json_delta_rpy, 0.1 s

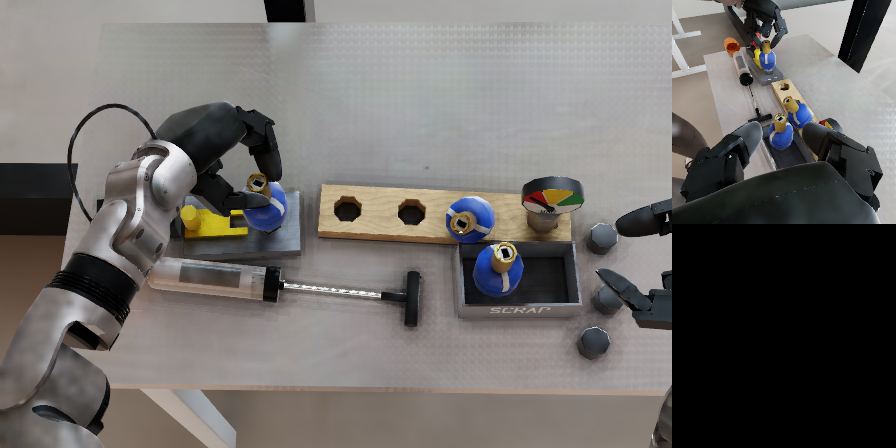R 269 -219 185, 39 82 -42, 90 -43 0, 37, tips -13 59 129, -14 105 127, -47 42 59. L 367 97 106, -23 -55 -81, 95 -31 -6, 19, tips 5 71 123, 7 97 130, 45 42 56. Camera 8 -4 865, 39 4 -92, 2 -100 -3

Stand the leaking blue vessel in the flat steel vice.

{"right": {"grip": 0.44}, "left": {"position": {"x": -0.3, "y": -0.2, "z": -0.9}, "grip": 0.01}}
